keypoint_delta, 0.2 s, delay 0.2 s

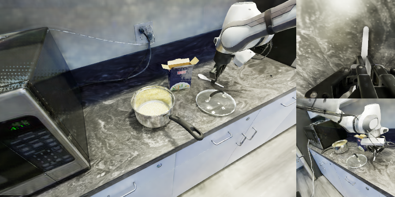R 306 465 615, -7 100 1, -74 -4 -67, 10. Camera 483, -6 67 74, 100 8 0

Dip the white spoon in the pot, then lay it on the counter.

R501501504501498498516501511
